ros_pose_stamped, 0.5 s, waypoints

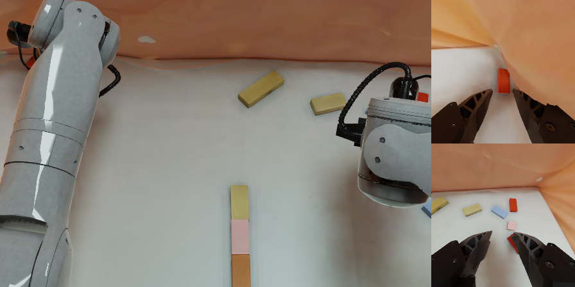R 474 -241 107, 52 -26 -81, -25 -96 15, 42. L 626 311 45, 38 43 -82, 91 -30 28, 37. Camera 94 0 793, 46 2 -89, 5 -100 0
right_pose: {position: {x: 0.4737, y: -0.2414, z: 0.1072}, orientation: {x: 0.947, y: -0.098, z: 0.287, w: 0.109}}
right_gripper: {position: 0.0423}
left_pose: {position: {x: 0.6263, y: 0.3115, z: 0.0454}, orientation: {x: -0.748, y: -0.591, z: -0.298, w: 0.051}}
left_gripper: {position: 0.0373}

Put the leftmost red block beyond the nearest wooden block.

right_pose: {position: {x: 0.4738, y: -0.2413, z: 0.1073}, orientation: {x: 0.947, y: -0.098, z: 0.287, w: 0.110}}
right_gripper: {position: 0.0439}
left_pose: {position: {x: 0.6304, y: 0.3084, z: 0.0301}, orientation: {x: -0.701, y: -0.581, z: -0.401, w: 0.103}}
left_gripper: {position: 0.0367}
